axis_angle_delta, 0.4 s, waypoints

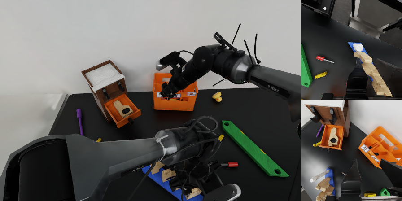R 440 -17 209, 35 39 -85, 69 -72 -4, 61. L 137 -68 116, -17 -7 -98, -34 94 -1, 43. Camera 27 36 628, 65 3 -76, -1 -100 -4

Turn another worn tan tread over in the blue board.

right position: 0.0 0.0 0.0; rotation: -0.36 -0.88 0.31 0.1; gripper: 6.1
left position: -0.4 -0.2 -2.2; rotation: 0.06 0.40 -0.91 0.2; gripper: 4.4
